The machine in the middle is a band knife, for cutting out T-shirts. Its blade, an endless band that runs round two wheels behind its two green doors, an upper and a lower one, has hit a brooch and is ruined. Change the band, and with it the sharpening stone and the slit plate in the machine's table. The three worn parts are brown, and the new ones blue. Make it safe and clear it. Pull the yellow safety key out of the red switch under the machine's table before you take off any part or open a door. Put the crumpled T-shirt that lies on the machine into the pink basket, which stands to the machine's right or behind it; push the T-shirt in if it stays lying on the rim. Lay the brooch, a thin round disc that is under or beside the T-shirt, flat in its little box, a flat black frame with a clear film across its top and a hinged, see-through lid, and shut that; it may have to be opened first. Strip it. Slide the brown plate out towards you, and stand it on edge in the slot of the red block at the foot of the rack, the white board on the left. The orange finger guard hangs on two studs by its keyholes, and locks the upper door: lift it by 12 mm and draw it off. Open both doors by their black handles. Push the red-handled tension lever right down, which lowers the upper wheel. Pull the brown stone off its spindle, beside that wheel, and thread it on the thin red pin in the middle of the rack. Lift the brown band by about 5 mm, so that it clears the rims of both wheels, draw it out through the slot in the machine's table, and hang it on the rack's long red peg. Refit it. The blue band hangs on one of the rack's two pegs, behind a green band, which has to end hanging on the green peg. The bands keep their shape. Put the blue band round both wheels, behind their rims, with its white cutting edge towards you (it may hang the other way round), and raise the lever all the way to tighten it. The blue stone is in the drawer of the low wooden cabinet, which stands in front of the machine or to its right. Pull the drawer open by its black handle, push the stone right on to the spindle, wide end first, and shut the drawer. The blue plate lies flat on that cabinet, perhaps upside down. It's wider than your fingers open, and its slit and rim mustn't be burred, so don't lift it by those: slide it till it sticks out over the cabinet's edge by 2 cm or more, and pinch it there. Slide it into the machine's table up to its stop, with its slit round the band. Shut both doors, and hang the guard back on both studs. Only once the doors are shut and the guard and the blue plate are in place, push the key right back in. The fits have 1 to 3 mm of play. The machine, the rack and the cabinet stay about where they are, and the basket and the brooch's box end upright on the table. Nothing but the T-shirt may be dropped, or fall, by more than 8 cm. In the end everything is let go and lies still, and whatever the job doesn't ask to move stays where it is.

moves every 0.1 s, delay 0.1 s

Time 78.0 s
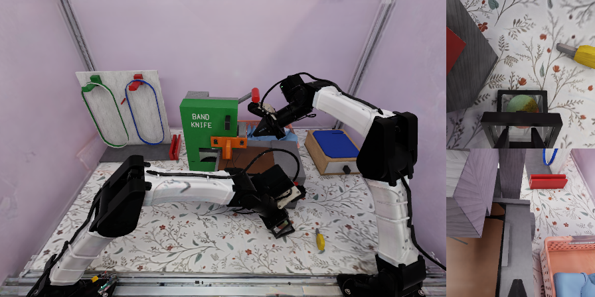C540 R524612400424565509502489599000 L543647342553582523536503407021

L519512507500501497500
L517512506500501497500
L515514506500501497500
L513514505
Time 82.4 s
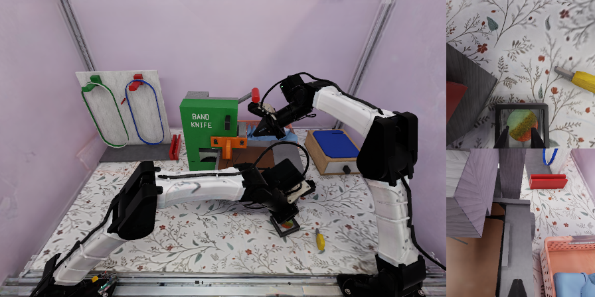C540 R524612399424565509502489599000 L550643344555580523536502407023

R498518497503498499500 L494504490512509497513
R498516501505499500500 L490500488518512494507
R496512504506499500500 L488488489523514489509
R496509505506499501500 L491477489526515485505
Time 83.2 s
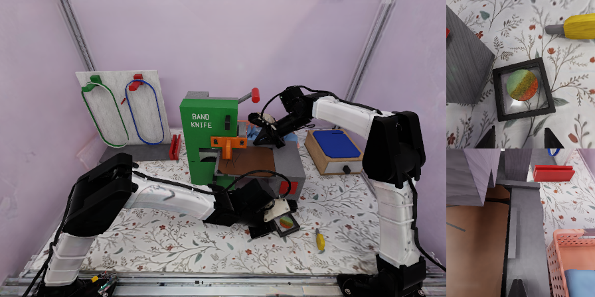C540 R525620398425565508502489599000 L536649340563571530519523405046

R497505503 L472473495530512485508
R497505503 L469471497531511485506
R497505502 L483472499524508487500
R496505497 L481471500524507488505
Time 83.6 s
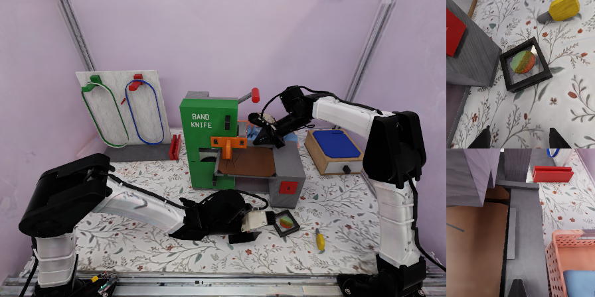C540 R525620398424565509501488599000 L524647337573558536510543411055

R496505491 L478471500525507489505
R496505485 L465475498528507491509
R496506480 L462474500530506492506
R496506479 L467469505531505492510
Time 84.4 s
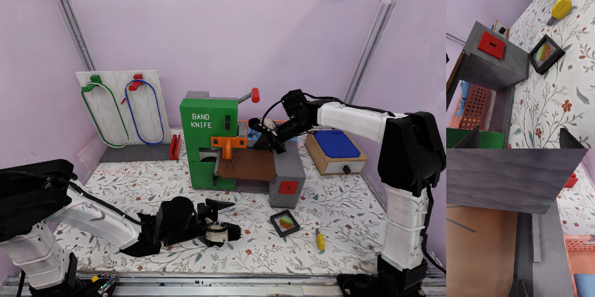C540 R524620391424563511500482598000 L504635337584529546505580441075

R496507478495502499500 L486473514532498501500
R497507483495501498500 L490475515531495503500
R497507489495501498500 L494477514530494505500
R498507494495501498500 L495479514529491506500
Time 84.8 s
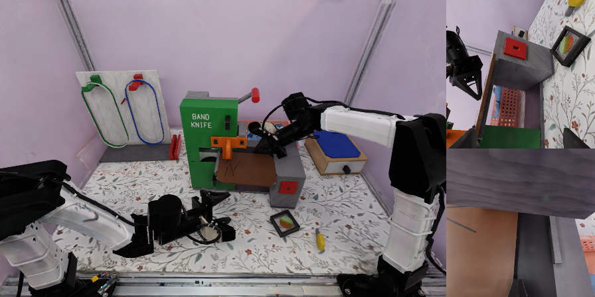C540 R523620386424563511500482598000 L502628340584516552504594465079

R500507496495502499500 L496481514527489507500
R500507495495502499500 L498485511521491504500
R500507495495502499500 L501488511516494502500
R500507495495501499500 L504491509511497501500
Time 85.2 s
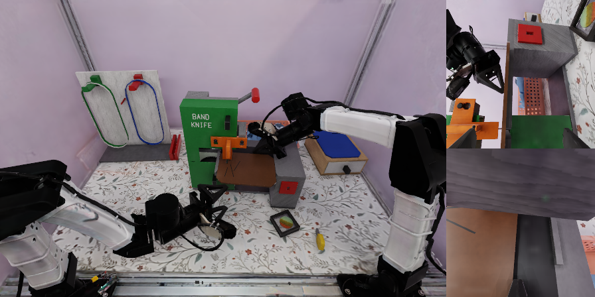C540 R523620386424563511500483598000 L499623345579508561499599487079

R500506495496501498500 L506495509509499501500
R500506495496500498500 L506498510507499501500
R500506496497500499500 L505500511507499501500
R500506496497500499500 L505501512506499501500
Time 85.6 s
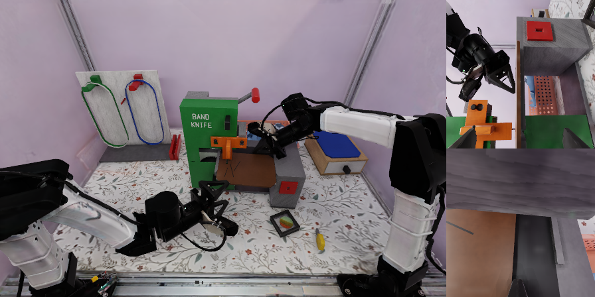C540 R523620385424564511501484599000 L500620347578504562499600495079

R500506496 L505501509505500501500
R500506497 L505501505504501500500
R501505497 L505502502503501500500
R500505497 L505504501
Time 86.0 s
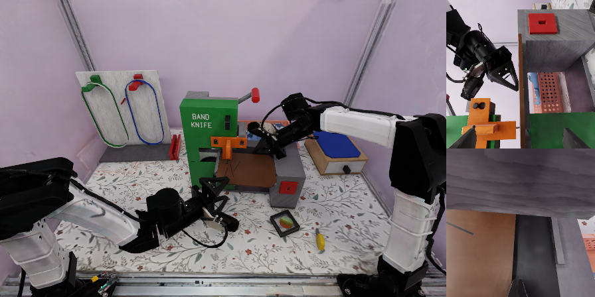C540 R523620385424564511502484599000 L500619350577502564498600499079

R500504498 L505505501
R500504498 L504505501
R500504498 L504504501
R500504498 L502501501
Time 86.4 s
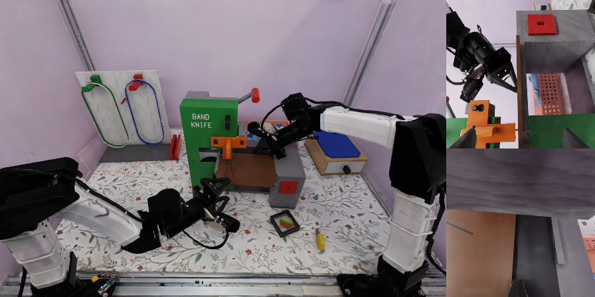C540 R523620385424564511502484599000 L501620350577502563498600500079

R500504498 L501498500
R500504498
R500504498
R500504498
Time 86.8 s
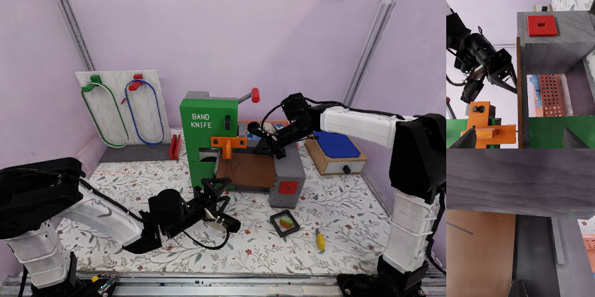C540 R523620385424564511502484599000 L502620350578501563498600501079

R500504498
R500504498
R501502504 L500503502
R503500509500500500500 L501505504
R503492509 L501505504
R503485509 L501504503
R503484509
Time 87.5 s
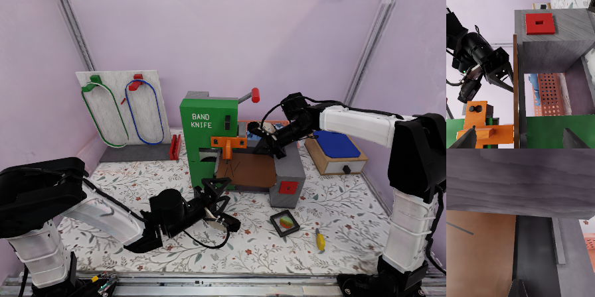C540 R523620385424565510502487599000 L502622351577501563498600501079

R502480510503500501500
R501476512505500502500
R501473514507501503500
R500470516509501504500
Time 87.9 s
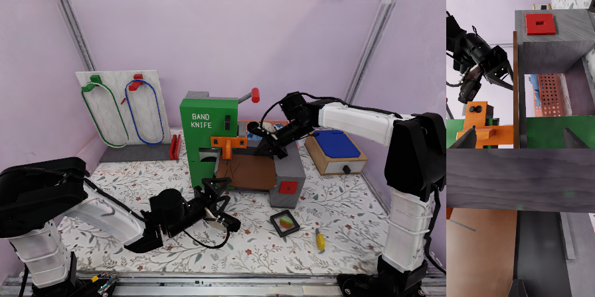C540 R524620383426567505501493600000 L502621351578501563498600501079

R499467517511501504500
R499464518511500505500
R498462520512500505500
R497463521513500506500
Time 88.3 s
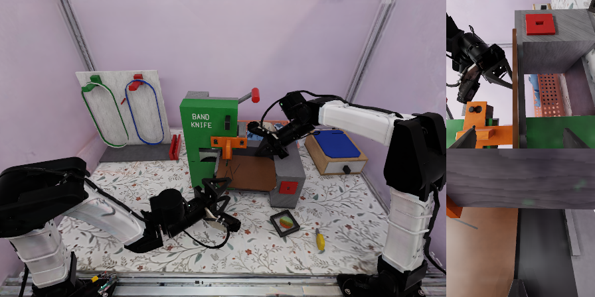C540 R524619382428569503501497600000 L502621351578501563498600501079

R497466522514500506500
R497468523515500507500
R496468525515501507500
R496468526516501507500
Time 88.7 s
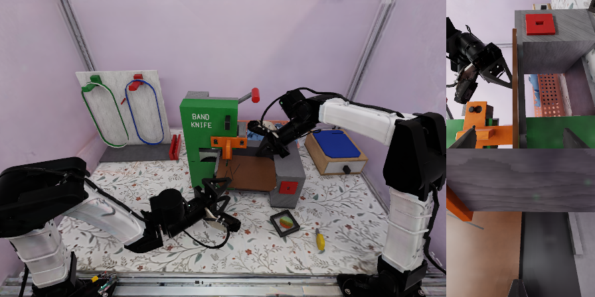C540 R525618380428570501501499600000 L502621351578501563498600501079

R496468526516501507500
R496470525515501507500
R497475522514500506500
R498482516510500505500
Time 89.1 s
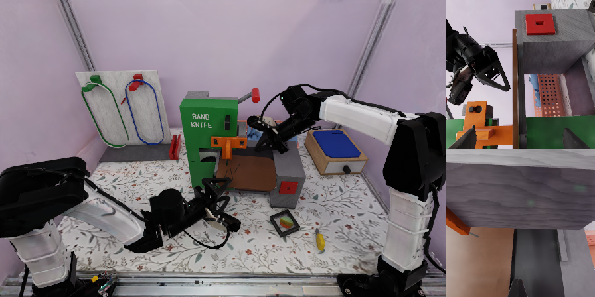C540 R523614383427568505501493600000 L502621351578501563498600501079

R500488511507500503500
R501492507504501502500
R501495503503500502500
R500496500
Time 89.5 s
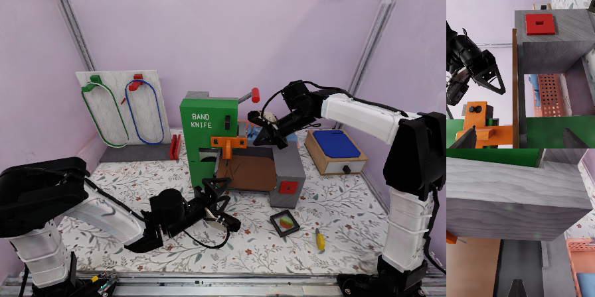C540 R523612387425565510501487599000 L502621351578501563498600501079

R500498498
R501499497
R501499496
R501499496
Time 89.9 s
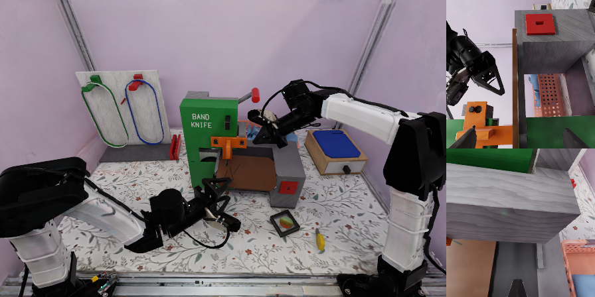C540 R523611388424564511501484599000 L502621351578501563498600501079

R501500496
R501500496
R501502497
R501503498
R501504499
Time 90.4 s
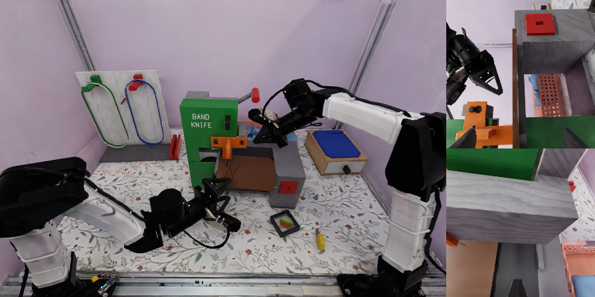C540 R523610387424564511501484599000 L502621351578501563498600501079

R500504499
R500504499 L504500503
R500503499 L509499506
R500502499 L513499508500500499500
L514501509
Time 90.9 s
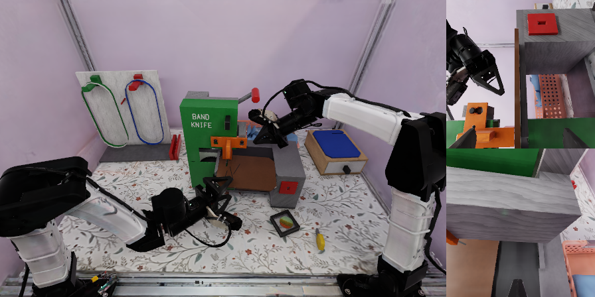C540 R523610387424564511501484599000 L503620352578500563499600501079

R500502499 L513504508500500500495
L513503508500500500495
L514501508
L514500508500500499500
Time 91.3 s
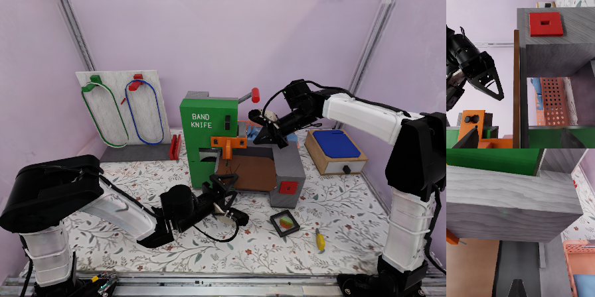C540 R523610387424564511501485599000 L507621355577499564500600502076

L514500508
L513503508500499500500
L509504505
L504504503
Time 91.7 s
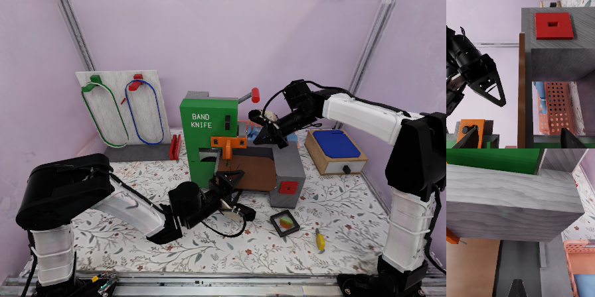C540 R523610387424564511501485599000 L512620358577497564502600503075

L500503501
L499502501
L500502501499500501460
L500503501499500501460
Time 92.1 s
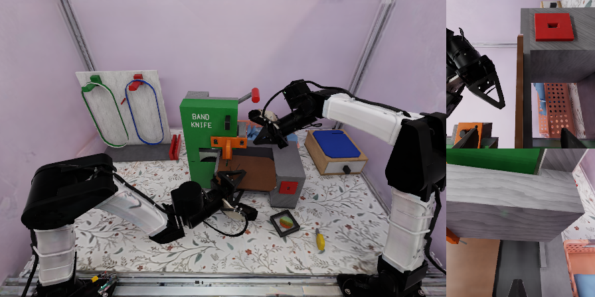C540 R523611387424564511501485599000 L513620358577497564502600503069

L499502501499500501460
L500501500500500500463
L500500499500500500469
L500500499500500500489
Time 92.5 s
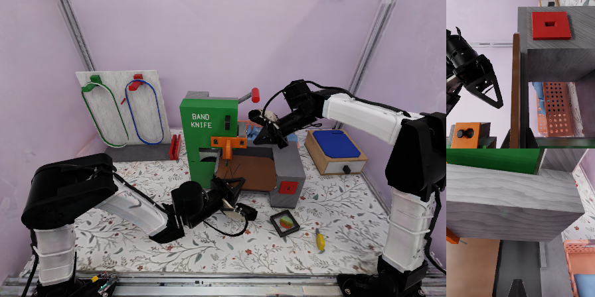C540 R523611387424564511501485599000 L513621358576497564502600502008

L501503499
L501503499
L501502499
L500502499
L500502499
L500502499
L500502499
L500502499
L500502499
L500500494
L500498489
L499496482
L497495476
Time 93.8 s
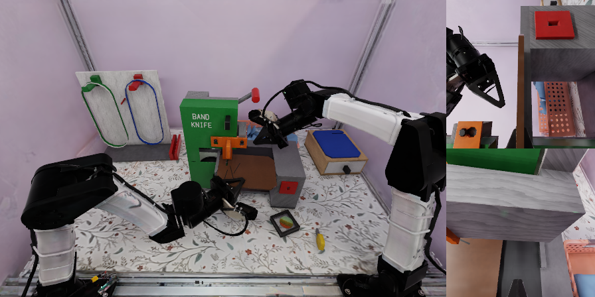C540 R523611387424564511501485599000 L513620358576497565502600502005

L496495463499500500497
L494495453
L493495447
L492494446
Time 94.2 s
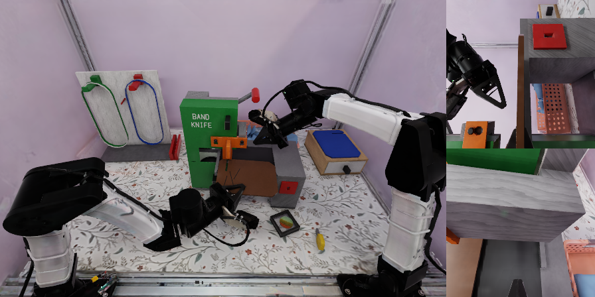C540 R523611387424564511501485599000 L512620350576499565500600501005

L492493445
L492493445
L491493463
L491477479505499491497
